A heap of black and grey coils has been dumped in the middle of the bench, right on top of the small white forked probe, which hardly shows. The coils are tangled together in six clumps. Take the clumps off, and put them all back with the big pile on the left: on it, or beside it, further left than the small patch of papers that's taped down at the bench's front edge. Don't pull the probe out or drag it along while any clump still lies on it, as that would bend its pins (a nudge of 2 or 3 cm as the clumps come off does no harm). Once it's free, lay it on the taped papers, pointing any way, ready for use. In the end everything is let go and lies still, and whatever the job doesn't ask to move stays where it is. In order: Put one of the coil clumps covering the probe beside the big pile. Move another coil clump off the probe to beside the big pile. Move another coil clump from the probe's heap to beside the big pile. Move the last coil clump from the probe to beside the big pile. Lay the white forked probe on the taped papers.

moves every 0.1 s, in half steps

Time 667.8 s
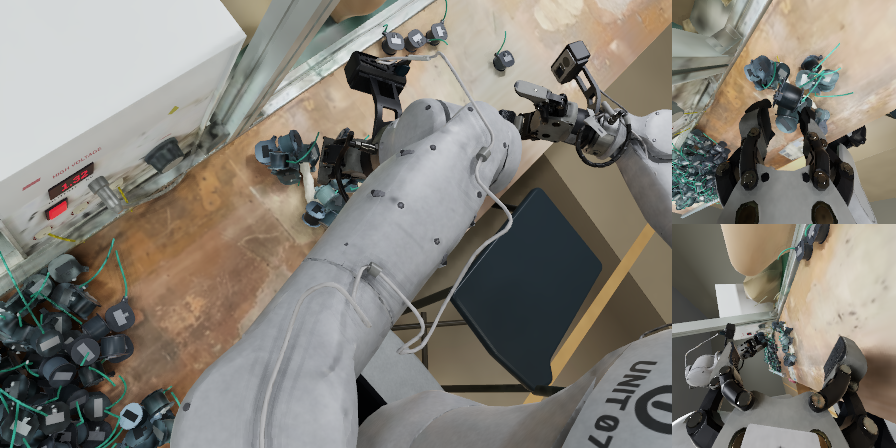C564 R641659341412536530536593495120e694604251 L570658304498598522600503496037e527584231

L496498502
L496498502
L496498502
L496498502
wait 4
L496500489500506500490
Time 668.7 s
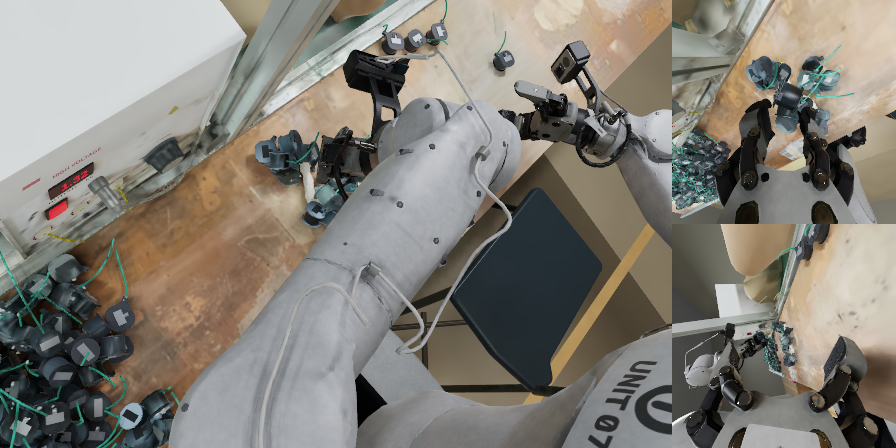C564 R641659341412536530536593495120e694604251 L570657304498598522600503495037e526584230

L491500476500514500490
L483502453500526500490
L478500438500536500490
L474502432499540502490
L475500435500538500490
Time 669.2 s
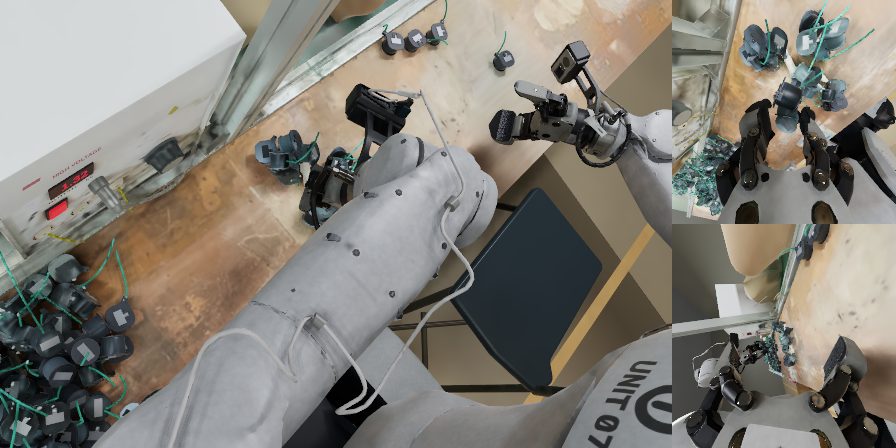C564 R641659341412536530536593495120e694604251 L565657292504598521595502469037e513583223

L476500434500536500490
L474502432500536500490e442476460
L476502434500534500490e448476459
L473504434500532503490
L478504438502536501490
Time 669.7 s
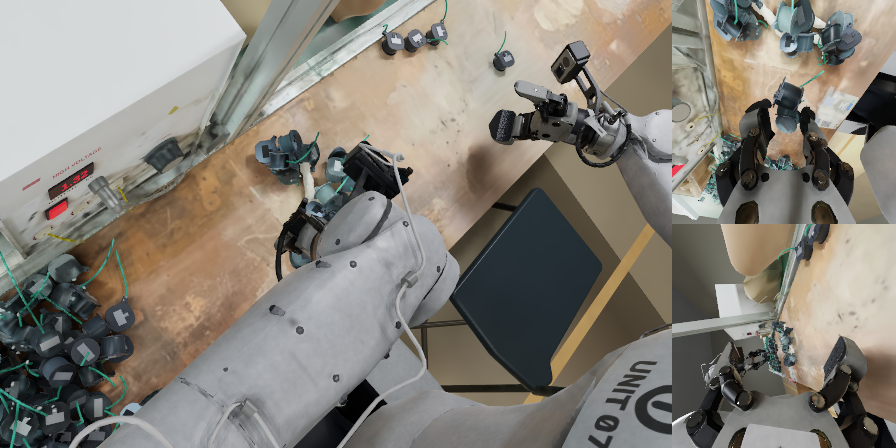C564 R641659341412536530536593495120e694604251 L559658276510598519581503441037e500578212

L481504443500538500490
L476504442500538500490
L476504439500538500490
L476506434499538502490
L474506432499538502490
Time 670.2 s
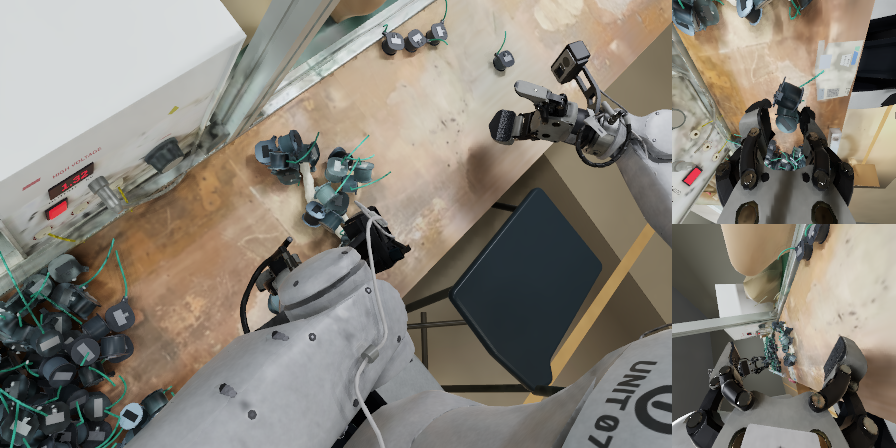C564 R641659341412536530536593495120e694604251 L553658262516598515556503417037e491573202

L474506429498538499490e472486446
L474506429498538499490e475488443
L477508429498536499490
L477508429499536502490
L476506431499538502490
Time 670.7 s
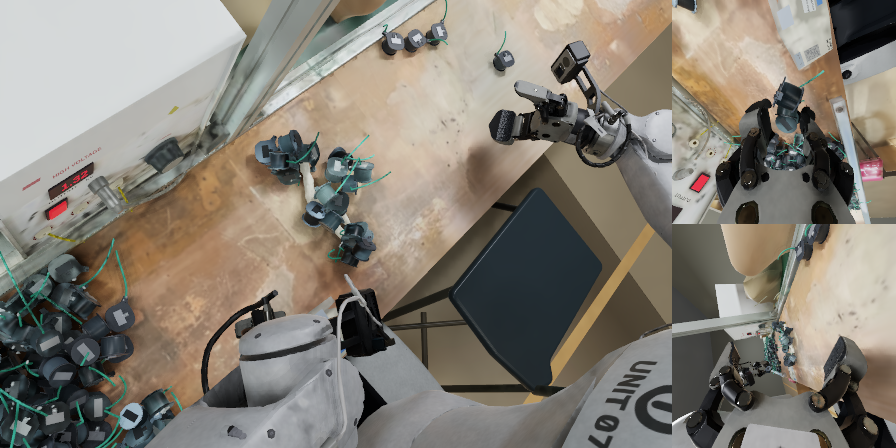C564 R641659341412536530536593495120e694604251 L547660246520598509524503403036e485568189

L477506429498538499490
L478508438498536499490
L479512445497536500490
L482526454499524502490
L482540457499510502490
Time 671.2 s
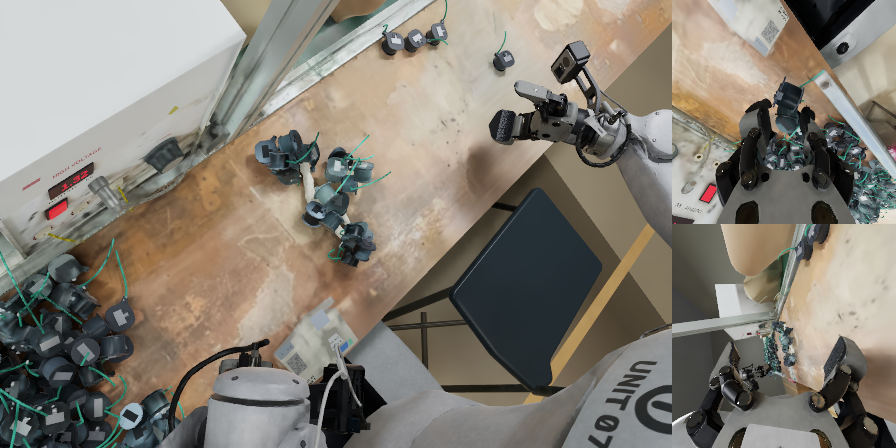C564 R641659341412536530536593495120e694604251 L542664234521598503496504400036e483564180

L484554464
L486558474
L490540484
L495534485
L494534489
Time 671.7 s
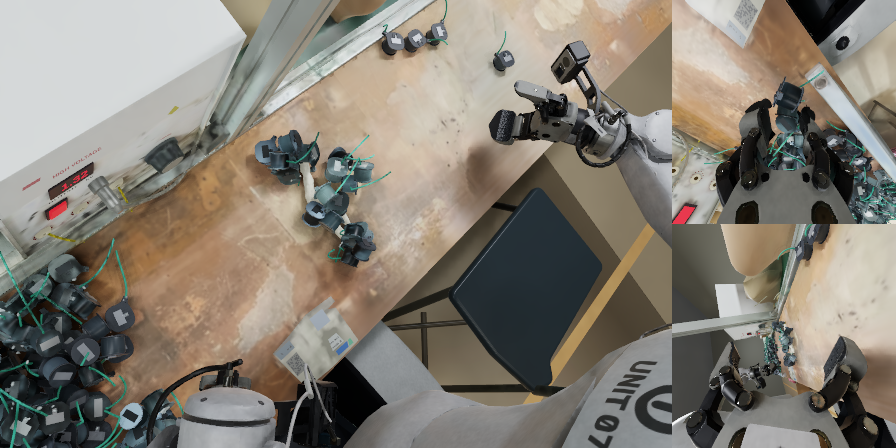C564 R641659341412536530536593495120e694604251 L539674230521598503496504400036e484568178

L492536485
L492526485
L490518484
L489512485
L491510486
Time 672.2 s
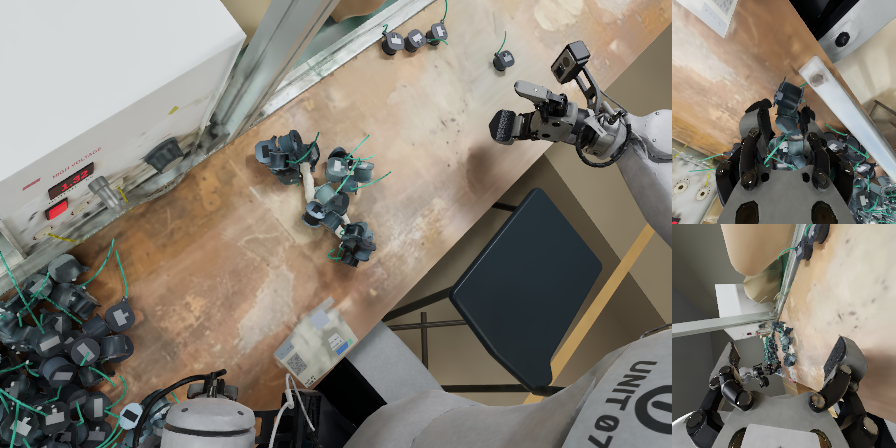C564 R641659341412536530536593495120e694604251 L536679227521598502496503400036e484569177

L492508488
L491506486
L488506487
L491504489
L494504495498498499521
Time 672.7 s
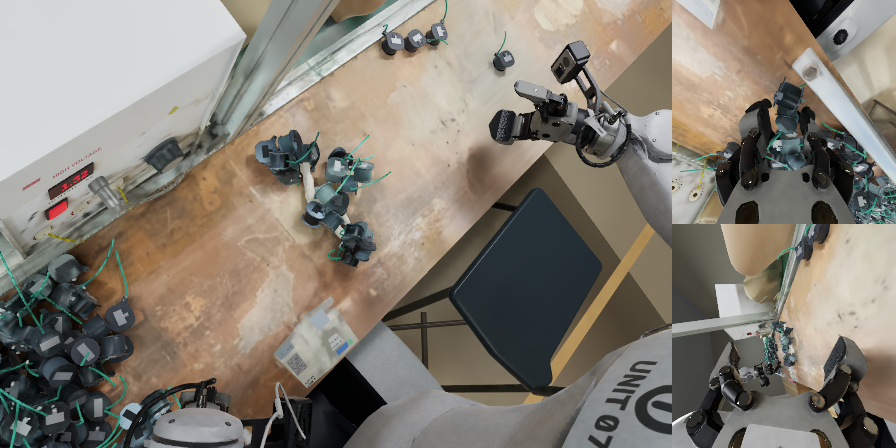C564 R641659341412536530536593495120e694604251 L534680225521598502496503400037e484568175

L498502496498500499521
L498502496500500500519
L500502497500500500505
L501502496
hold
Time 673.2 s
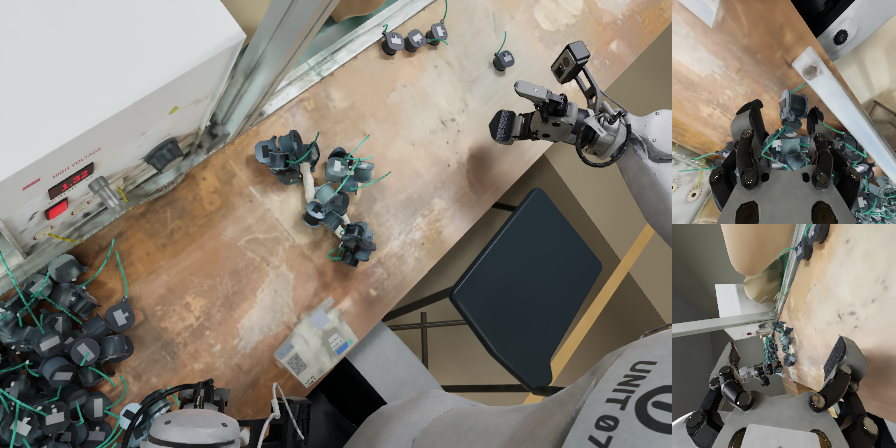C564 R641659341412536530536593495120e694604251 L534680225522598502496503400057e483568175

hold
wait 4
L497488500
L494476500
L489446501
L483424504
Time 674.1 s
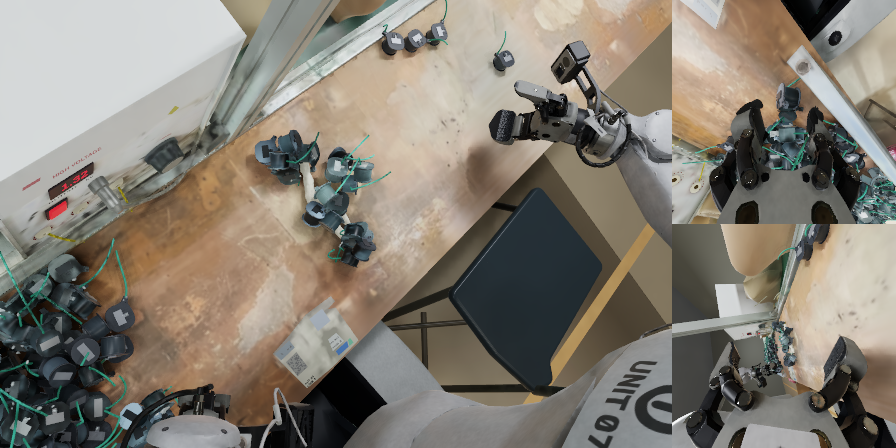C564 R641659341412536530536593495120e694604251 L533673224522598501496502400057e483565173

L495424527503496500500
L509436548503492500500
L525462559504488498506
L534484564505486497506
L537496564503486497508
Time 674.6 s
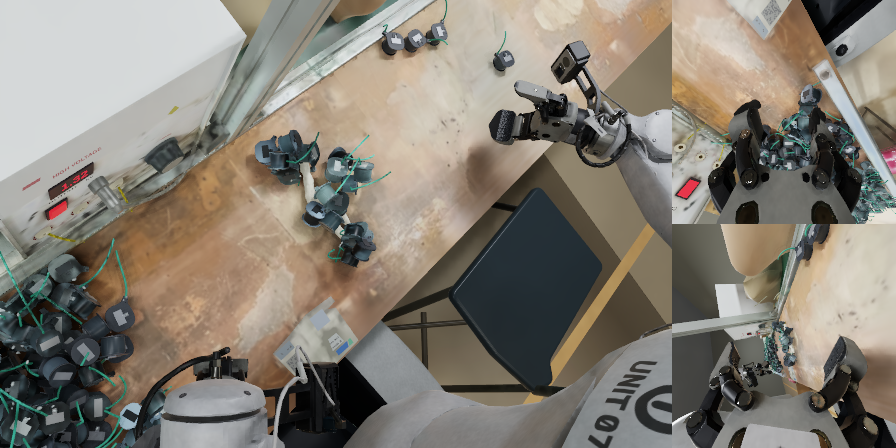C564 R641659341412536530536593495120e694604251 L537663235524597505507503400062e482562176

L535498563503486497505
L537498564503486497506
L537500561501486496500
L538500563503486497506
L537500564503486497500
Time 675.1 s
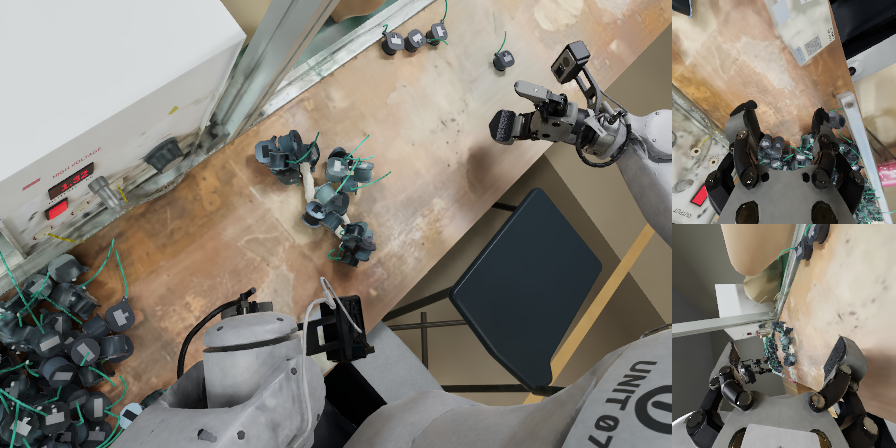C564 R641659341412536530536593495120e694604251 L545663250525596509521504402071e485568189

L538500563503486497506
L537500564503486497500e524534540
L539500561501486496506e525536538
L541498563502484494500
L538498563503486497506
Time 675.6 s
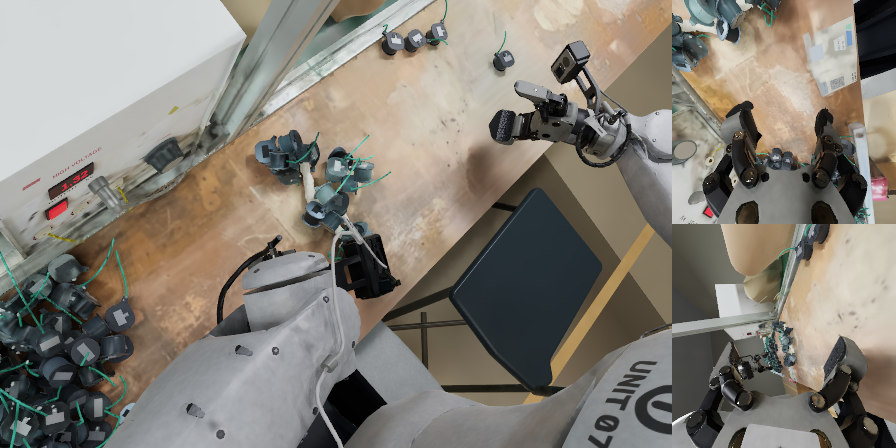C564 R641659341412536530536593495120e694604251 L554663265527595514534504406079e491575200

L538498563503486497500
L541498563501486496506
L539500561501486496500
L538500563503484497506e539532534
L537500561503484497500e540532533
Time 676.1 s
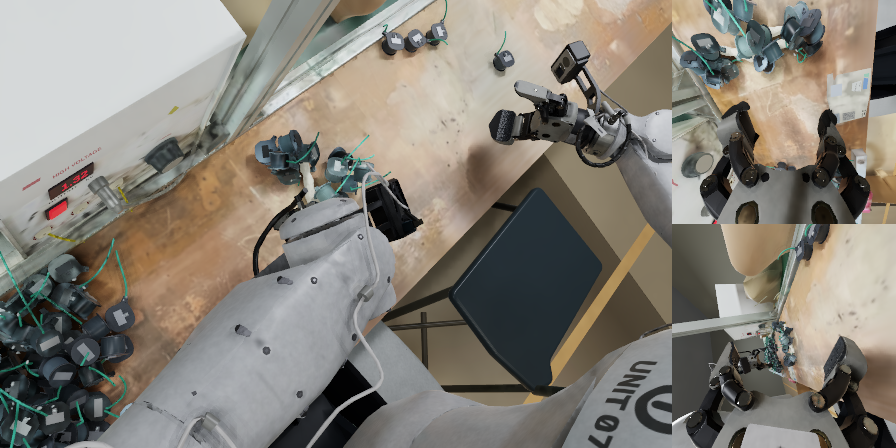C564 R641659341412536530536593495120e694604251 L563663280527594519546505412087e499580210

L542498561501486496506
L539498561501486496500
L538498563502482494508
L537500561502478494506
L538502560501484496505
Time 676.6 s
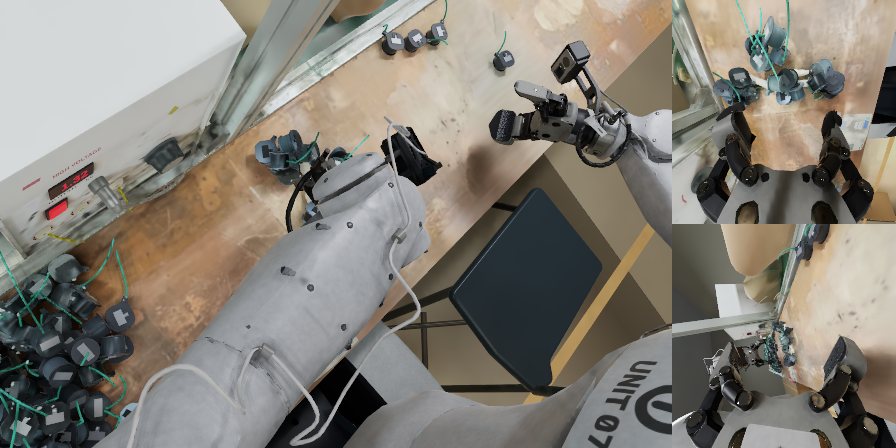C564 R641659341412536530536593495120e694604251 L572664294527593525560504420097e510585219

L536502553501492498500
L524502537
L520502531e534512516
L518504531e534512516
L522502527
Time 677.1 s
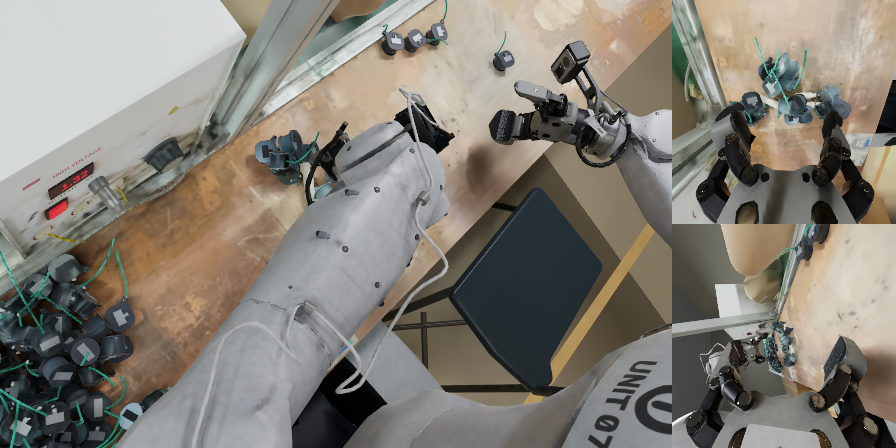C564 R641659341412536530536593495120e694604251 L577665303527593526562504421098e519587224

L516502522
L511500518
L508500512
L509500511
L511500512
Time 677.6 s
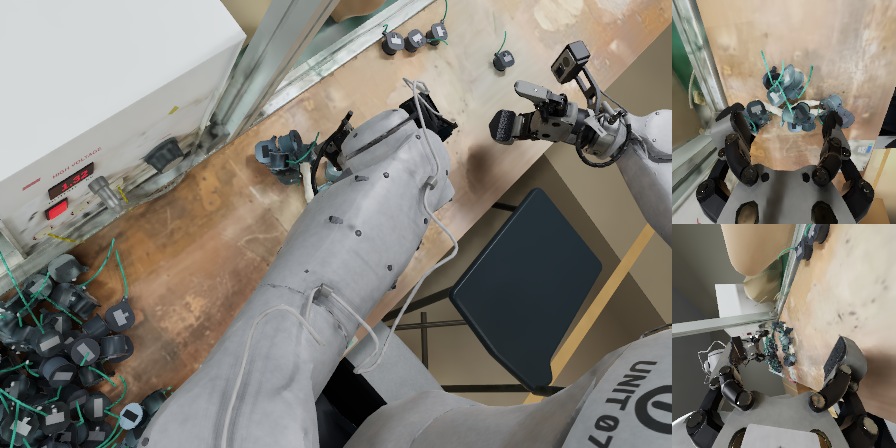C564 R641659341412536530536593495120e694604251 L579666307527593526562504422098e523587227

L512500513
L509500514
L508500509
L506498505
L504498501
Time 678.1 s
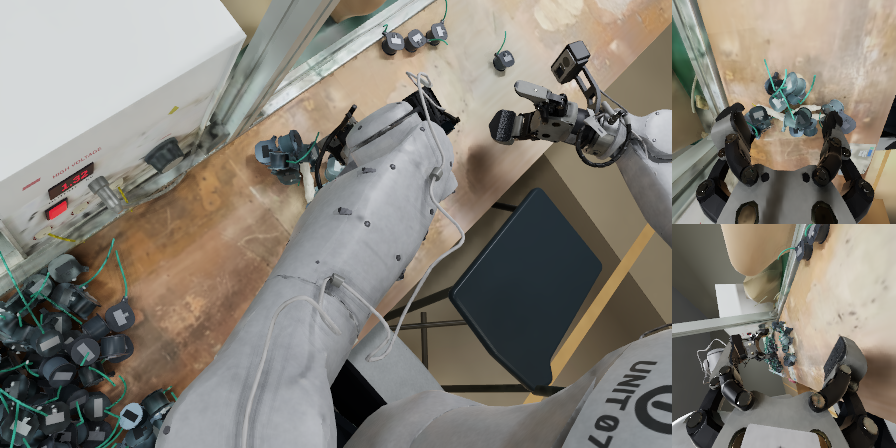C564 R641659341412536530536593495120e694604251 L580666309527593526562504422098e525587228

L504498501
L504498501
L504498501
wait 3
L503512505
L506526508
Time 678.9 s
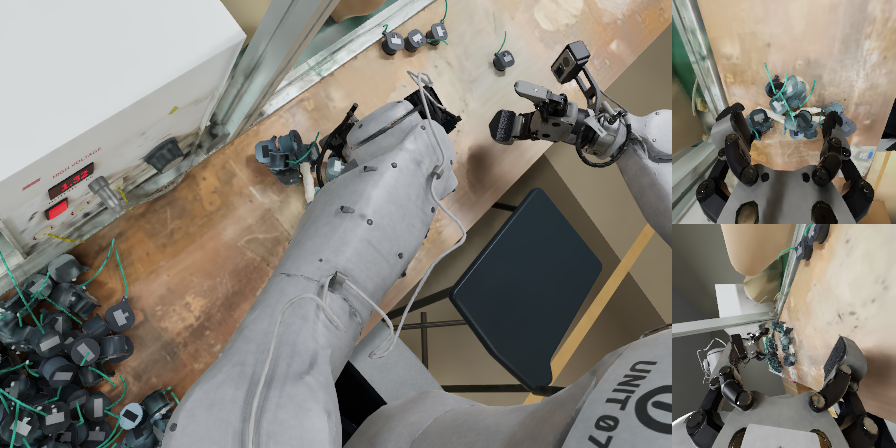C564 R641659341412536530536593495120e694604251 L581667310527593526562504421098e527587229

L512546511
L515560513
L515562513
L512558511
L509544508
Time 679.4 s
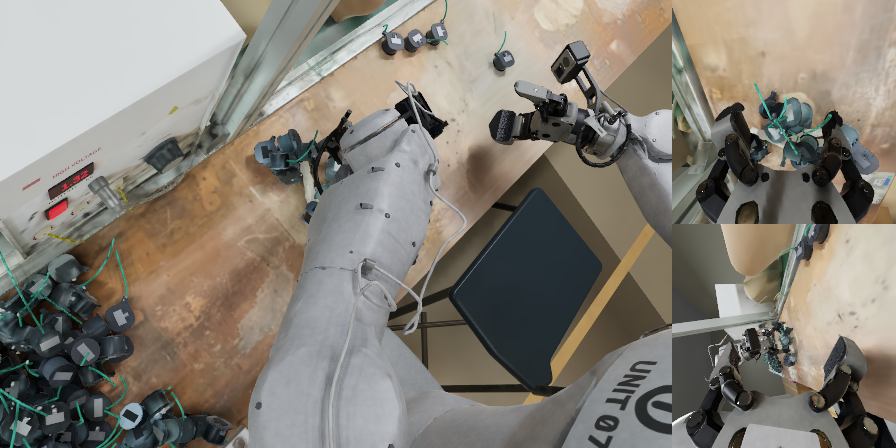C564 R641659341412536530536593495120e694604251 L586680314528592526561504421098e539590232

L503532503
L496518502499500502460
L494508500499500502460
L496502499499500502460
L498502499499500502460
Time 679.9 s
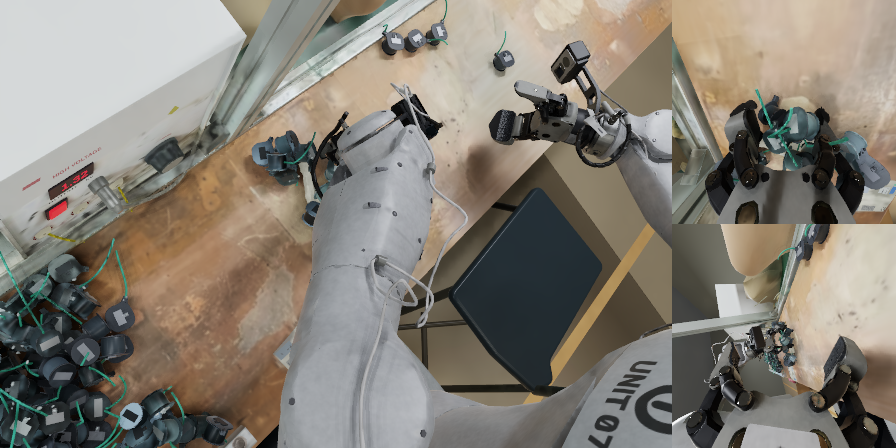C564 R641659341412536530536593495120e694604251 L586683314527593526561504421070e544590232

L498502499500500500460
L498502499500500500460
L498498499
L498494499
L498488499
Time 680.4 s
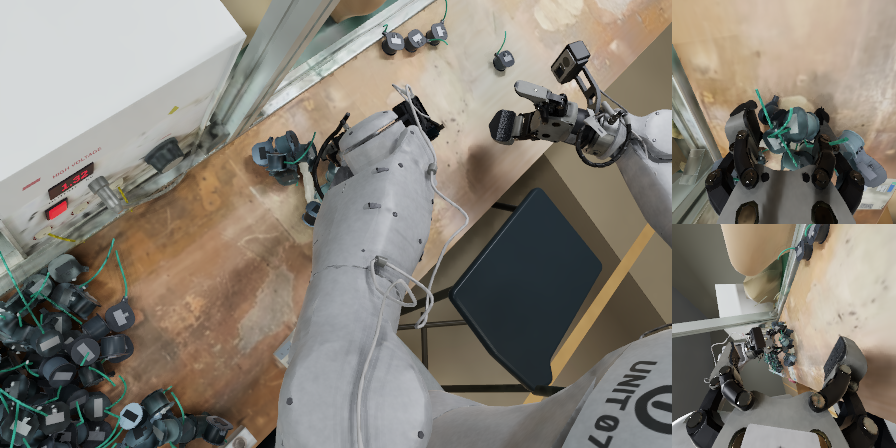C564 R641659341412536530536593495120e694604251 L586682314527593525561504421070e543590232

L497482503
L499458504
L498440506e464500492
L501422508e461498493
L506414505
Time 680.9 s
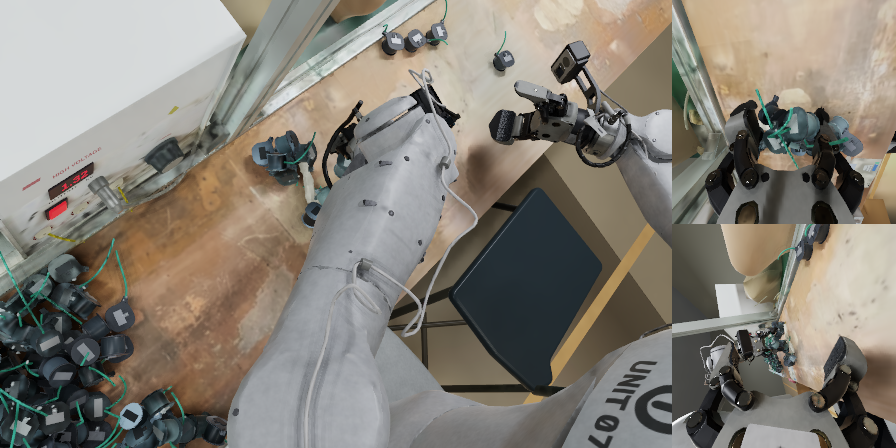C564 R641659341412536530536593495120e694604251 L585671313526593524561503421070e536590231

L505432507
L501452508
L499476504
L499488507
L499496504500498500460
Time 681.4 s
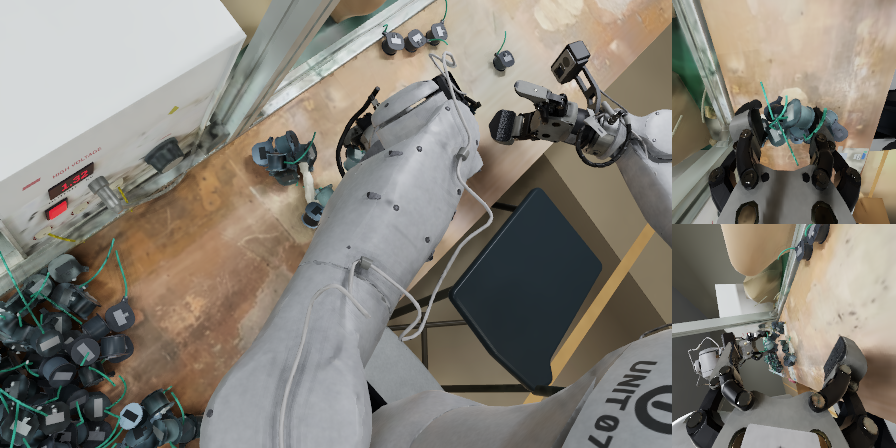C564 R641659341412536530536593495120e694604251 L586663313527593525561504421059e532588231

L499498504500498500460
L500496506501500498460
L502494504501500498460
L500496503
hold
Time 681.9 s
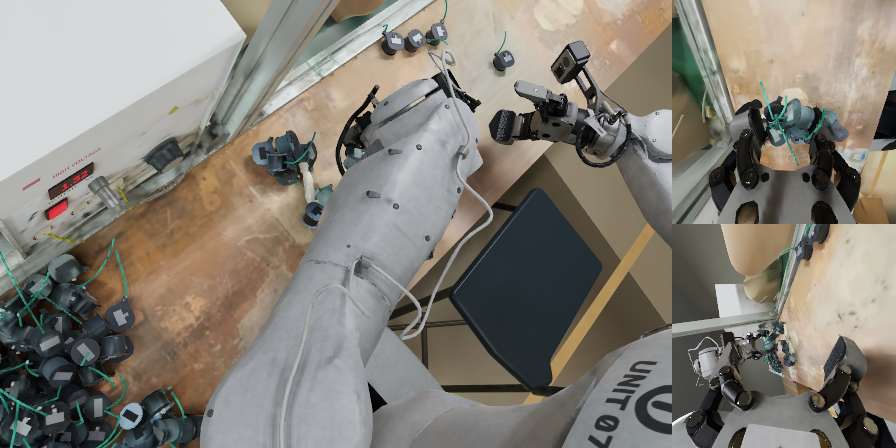C564 R641659341412536530536593495120e694604251 L586663314527593525561503421059e532588231

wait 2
L494490495
L492480488
L478474470500496500490
L470474455500494500490
L464484444500494500490
